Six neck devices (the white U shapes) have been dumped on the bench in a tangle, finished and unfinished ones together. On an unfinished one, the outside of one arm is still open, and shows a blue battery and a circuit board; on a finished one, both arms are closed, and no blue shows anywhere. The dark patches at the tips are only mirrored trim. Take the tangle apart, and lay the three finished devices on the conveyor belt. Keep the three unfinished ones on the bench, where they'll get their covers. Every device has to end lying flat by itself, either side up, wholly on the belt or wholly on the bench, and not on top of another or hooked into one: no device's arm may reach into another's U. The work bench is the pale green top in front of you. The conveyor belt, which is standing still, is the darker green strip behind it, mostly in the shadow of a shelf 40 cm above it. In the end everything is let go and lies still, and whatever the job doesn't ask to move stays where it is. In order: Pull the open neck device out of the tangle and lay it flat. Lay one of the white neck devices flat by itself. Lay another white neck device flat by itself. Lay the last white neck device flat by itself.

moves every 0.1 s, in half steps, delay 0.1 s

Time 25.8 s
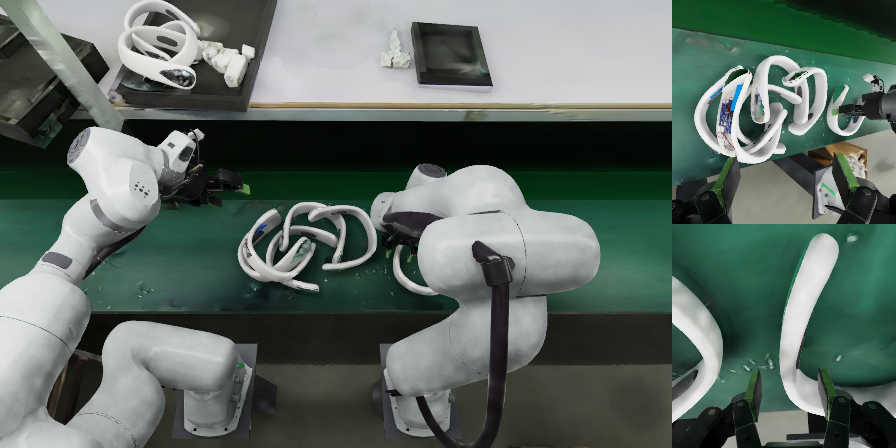C564 R549765355490597476598506481058e556612294 L442692364552582522584446505087e407622230

R508438517
R503404530504506499500
R500380538509514498500
R478394543516526498500
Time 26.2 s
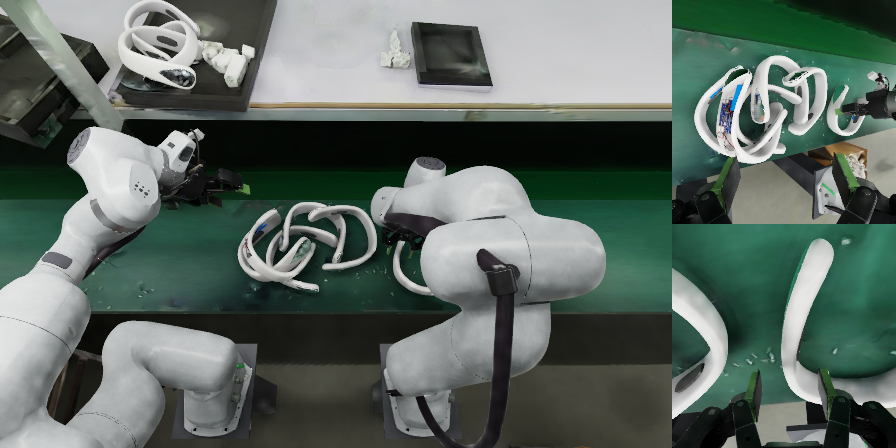C564 R549759357492597475598503480058e557611291 L442692364552582522584446505087e407622230

R455416540521534494500
R435444538524540492500
R422464533523542490500
R417478534525542490500
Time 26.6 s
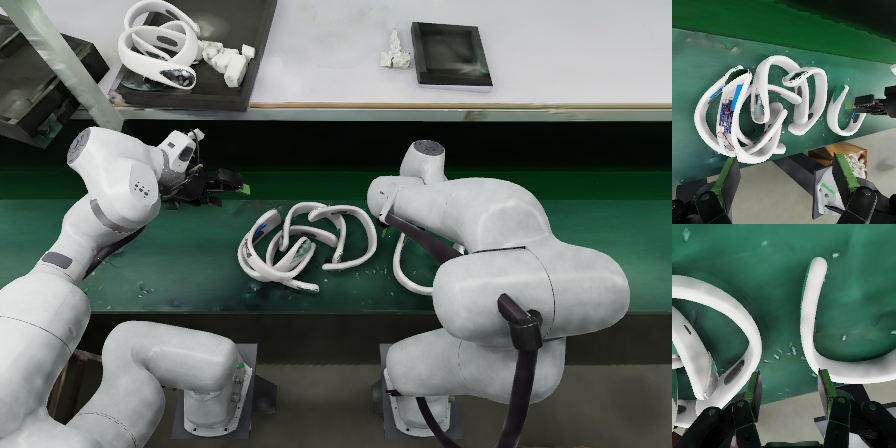C564 R543747364492599485593502463058e559609280 L442692364552582522584446505087e407622230

R417482534525542490500
R419482536525542490500
R419480536525542490500
R418480538525542490500
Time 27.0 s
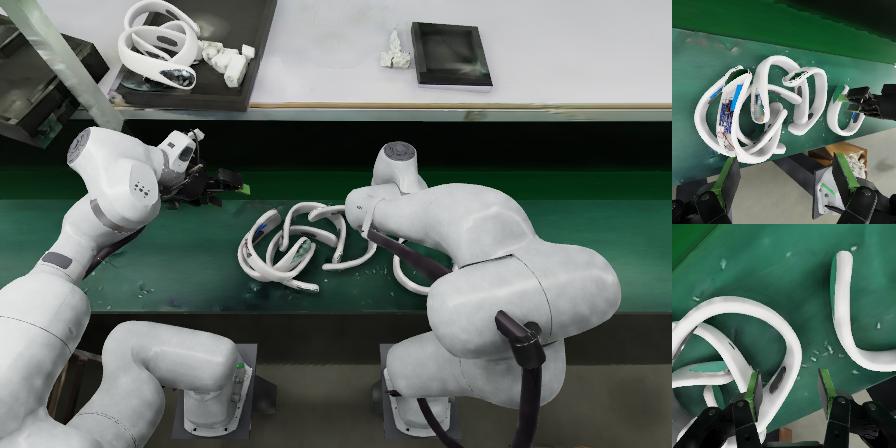C564 R529744369497600498582502443058e556609278 L442692364552582522584446505087e407622230

R418480541525542490500
R418482544525544493500
R417484550525544493500
R415490554522544493500
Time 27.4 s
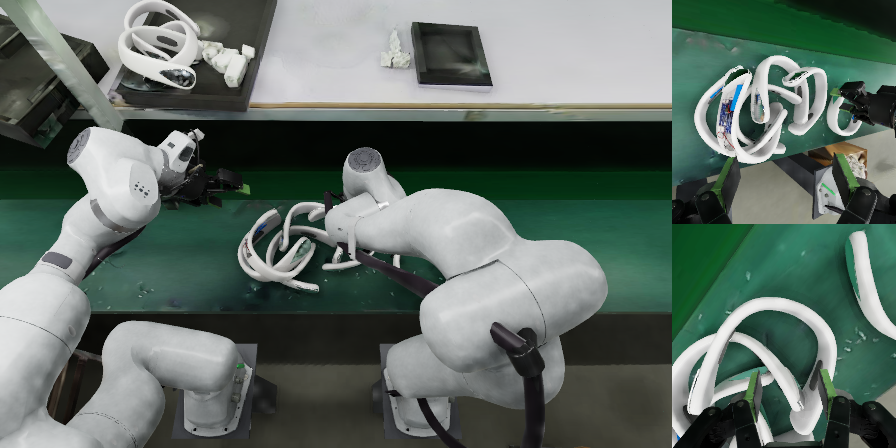C564 R517741373505599511568505427058e553609278 L442692364552582522584446505087e407622230

R416496558522542493500
R435506550513530497500
R441512548510526497500
R450512547508526497500
